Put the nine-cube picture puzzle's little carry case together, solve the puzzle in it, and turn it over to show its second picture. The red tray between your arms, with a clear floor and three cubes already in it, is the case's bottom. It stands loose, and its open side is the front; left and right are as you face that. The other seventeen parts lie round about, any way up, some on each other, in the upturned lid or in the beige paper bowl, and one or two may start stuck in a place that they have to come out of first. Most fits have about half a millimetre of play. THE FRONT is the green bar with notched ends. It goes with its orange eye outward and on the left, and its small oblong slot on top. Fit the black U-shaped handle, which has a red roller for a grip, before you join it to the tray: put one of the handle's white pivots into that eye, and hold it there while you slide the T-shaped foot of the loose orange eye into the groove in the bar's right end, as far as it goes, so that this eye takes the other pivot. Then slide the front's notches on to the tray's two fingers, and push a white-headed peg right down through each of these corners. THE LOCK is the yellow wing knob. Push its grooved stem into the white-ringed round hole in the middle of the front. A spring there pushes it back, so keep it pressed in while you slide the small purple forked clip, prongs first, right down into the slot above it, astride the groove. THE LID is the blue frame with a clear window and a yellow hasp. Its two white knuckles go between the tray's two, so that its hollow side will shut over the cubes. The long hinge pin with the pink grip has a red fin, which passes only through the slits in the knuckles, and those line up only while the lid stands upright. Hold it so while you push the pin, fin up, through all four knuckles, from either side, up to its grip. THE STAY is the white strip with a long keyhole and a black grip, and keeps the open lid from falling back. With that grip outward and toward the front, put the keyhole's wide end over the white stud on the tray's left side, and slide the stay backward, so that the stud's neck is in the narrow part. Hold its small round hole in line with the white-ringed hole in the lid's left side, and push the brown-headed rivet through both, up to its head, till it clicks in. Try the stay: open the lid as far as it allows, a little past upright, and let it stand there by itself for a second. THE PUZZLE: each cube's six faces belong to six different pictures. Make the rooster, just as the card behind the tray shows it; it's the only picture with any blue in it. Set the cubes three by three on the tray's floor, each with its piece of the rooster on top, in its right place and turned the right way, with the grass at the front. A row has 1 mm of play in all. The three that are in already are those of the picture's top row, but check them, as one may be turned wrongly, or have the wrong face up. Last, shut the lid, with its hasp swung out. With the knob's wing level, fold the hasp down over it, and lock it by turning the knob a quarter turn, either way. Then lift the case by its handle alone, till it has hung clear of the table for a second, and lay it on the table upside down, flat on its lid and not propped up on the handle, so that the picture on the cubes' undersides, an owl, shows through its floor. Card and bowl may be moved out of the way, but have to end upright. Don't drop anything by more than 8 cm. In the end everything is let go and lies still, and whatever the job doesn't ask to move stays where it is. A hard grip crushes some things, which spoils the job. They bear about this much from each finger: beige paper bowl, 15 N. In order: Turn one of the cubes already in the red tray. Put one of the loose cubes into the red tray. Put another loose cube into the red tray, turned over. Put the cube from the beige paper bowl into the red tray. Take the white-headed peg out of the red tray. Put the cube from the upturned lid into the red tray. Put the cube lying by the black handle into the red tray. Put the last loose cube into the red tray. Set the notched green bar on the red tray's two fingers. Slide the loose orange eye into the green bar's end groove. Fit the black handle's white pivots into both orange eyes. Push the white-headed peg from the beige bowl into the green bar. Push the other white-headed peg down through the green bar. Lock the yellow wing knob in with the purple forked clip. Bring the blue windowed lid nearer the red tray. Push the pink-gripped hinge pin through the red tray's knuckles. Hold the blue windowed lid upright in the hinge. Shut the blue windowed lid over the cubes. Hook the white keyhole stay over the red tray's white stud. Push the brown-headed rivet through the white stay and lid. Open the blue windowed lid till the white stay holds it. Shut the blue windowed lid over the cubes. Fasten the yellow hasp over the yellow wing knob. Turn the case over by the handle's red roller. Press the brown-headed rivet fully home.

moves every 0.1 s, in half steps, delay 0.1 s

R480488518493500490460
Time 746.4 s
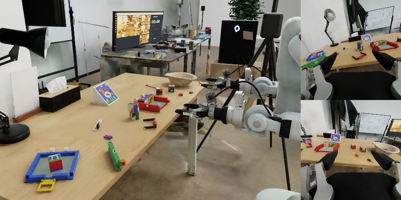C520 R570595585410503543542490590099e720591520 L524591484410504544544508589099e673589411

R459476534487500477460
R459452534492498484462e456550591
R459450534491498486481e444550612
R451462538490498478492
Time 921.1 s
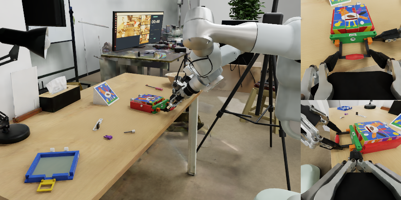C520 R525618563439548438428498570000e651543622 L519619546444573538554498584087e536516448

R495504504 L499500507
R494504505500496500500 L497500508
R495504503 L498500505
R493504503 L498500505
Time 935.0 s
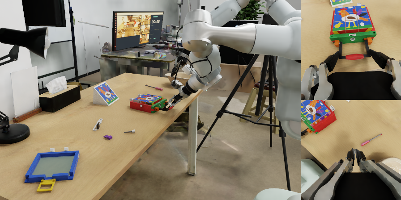C520 R532596619445583491469490595011e640477607 L517619548442573536552499585087e536518450

R487500438487496519490
R487502433488494521490
R483500429488492526490
R492506440489494518490
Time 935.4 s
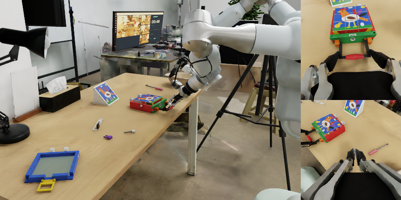C520 R528595606432571482467493594010e647482612 L517619548442573536552499585087e536518450

R489506439489494518490
R483502431487494524490e517548527
R491508438487496519490e514546525
R489506439488496521490
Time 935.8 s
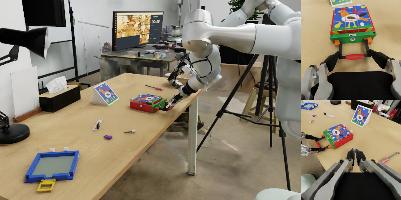C520 R526596594423559474465495593010e649490616 L517619548442573536552499585087e536518450

R483504431488494526490
R492510440489494518490
R493512442489494518490
R486506440488494521490e487556515
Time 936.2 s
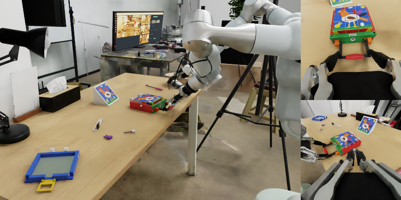C520 R523596583416543467462495592010e647498619 L517619548442573536552499585087e536518450

R490514441488494517490e487558515
R493506470492498510490
R494506477495500509490
R491502476496500511490
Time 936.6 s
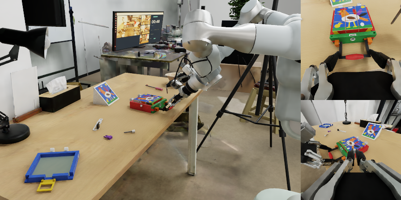C520 R521598575413533463460497592010e645506621 L517619548442573536552499585087e536518450

R494506468495496509490e497540508
R495504474495496509490e507544510
R494502487494500507490
R494502487496500506490
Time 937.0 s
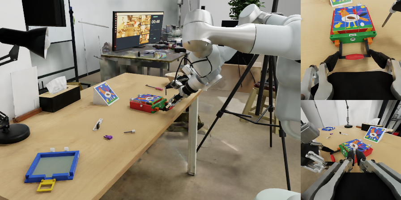C520 R521599569412527460458498591010e644512622 L517619548442573536552499585087e536518450

R494500487497500508490
R494502483496498506490e508536507
R495504485497498503490e515540509
R496498495
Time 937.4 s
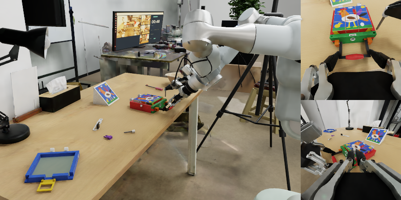C520 R520600566412522459457498590010e644516622 L517619548442573536552499585087e536518450

hold
hold
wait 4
R501506502499500503490
R502512504
